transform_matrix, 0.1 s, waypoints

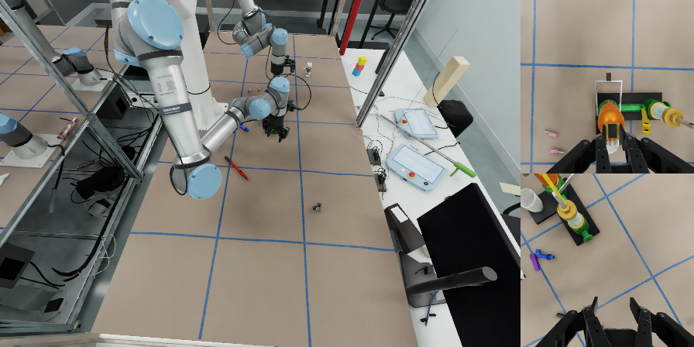R 443 -323 171, 0 0 -100, 86 -51 0, 66. L 441 90 172, -1 1 -100, 3 -100 -1, 27. Camera 402 -1118 1009, -2 56 -83, 100 6 1
right matrix: 0.514 0.858 -0.003 0.443 0.858 -0.514 0.001 -0.323 -0.001 -0.003 -1.000 0.171; gripper: 0.066
left matrix: 1.000 0.025 -0.005 0.441 0.026 -1.000 0.007 0.090 -0.005 -0.007 -1.000 0.172; gripper: 0.027

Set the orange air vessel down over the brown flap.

right matrix: 0.515 0.857 -0.004 0.443 0.857 -0.515 0.001 -0.322 -0.001 -0.004 -1.000 0.172
left matrix: 1.000 0.024 -0.008 0.441 0.024 -1.000 0.009 0.092 -0.008 -0.010 -1.000 0.167; gripper: 0.000
